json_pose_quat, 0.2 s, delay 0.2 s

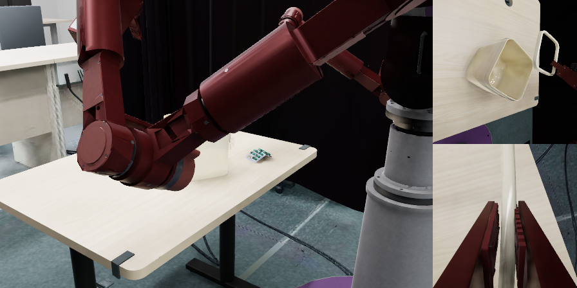R 586 -296 138, 56 -16 -82, -27 -96 0, 8. L 563 215 357, 37 -62 -69, 0 -74 67, 92. Camera -155 843 481, 56 -75 -34, -80 -60 0
{"right": {"position": [0.586, -0.296, 0.138], "rotation": [0.041, 0.944, -0.130, 0.300], "gripper": 0.008}, "left": {"position": [0.563, 0.215, 0.357], "rotation": [0.353, 0.916, 0.070, 0.177], "gripper": 0.092}}

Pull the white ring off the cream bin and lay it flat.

{"right": {"position": [0.563, -0.309, 0.043], "rotation": [0.041, 0.946, -0.126, 0.296], "gripper": 0.000}, "left": {"position": [0.562, 0.211, 0.356], "rotation": [0.353, 0.917, 0.065, 0.176]}}
